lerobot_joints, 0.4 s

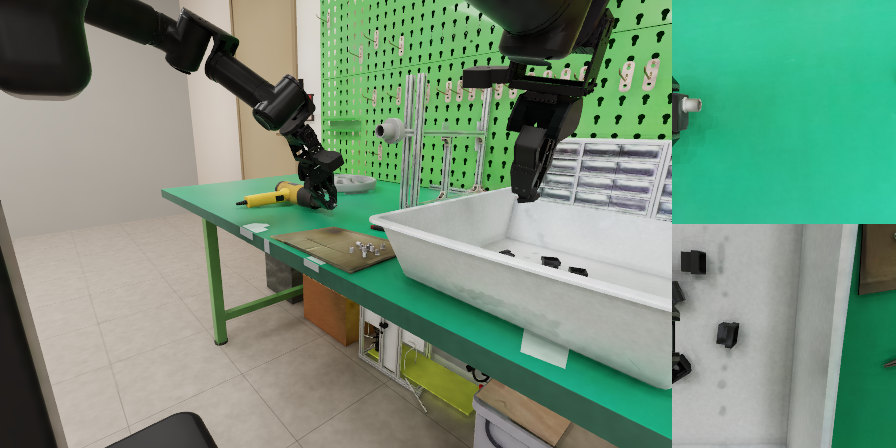R joints -59 -51 61 -58 7 -2 70, 588 -415 163, 23 20 -95, 97 1 24, 20. L joints -79 17 -119 -71 36 45 -15, 600 133 40, 47 1 -88, -88 6 -47, 26. Camera -11 -660 255, 60 75 -27, 78 -63 0
{"right_j1.pos": -59.3, "right_j2.pos": -50.8, "right_j3.pos": 61.2, "right_j4.pos": -58.2, "right_j5.pos": 6.9, "right_j6.pos": -1.5, "right_j7.pos": 70.0, "right_grip.pos": 18, "left_j1.pos": -79.0, "left_j2.pos": 17.3, "left_j3.pos": -118.7, "left_j4.pos": -70.9, "left_j5.pos": 36.0, "left_j6.pos": 44.5, "left_j7.pos": -15.1, "left_grip.pos": 24}

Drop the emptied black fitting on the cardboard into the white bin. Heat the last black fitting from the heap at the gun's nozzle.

{"right_j1.pos": -59.4, "right_j2.pos": -50.7, "right_j3.pos": 61.1, "right_j4.pos": -58.3, "right_j5.pos": 6.9, "right_j6.pos": -1.5, "right_j7.pos": 70.0, "right_grip.pos": 38, "left_j1.pos": -79.0, "left_j2.pos": 17.2, "left_j3.pos": -118.8, "left_j4.pos": -70.9, "left_j5.pos": 36.0, "left_j6.pos": 44.5, "left_j7.pos": -15.1, "left_grip.pos": 0}
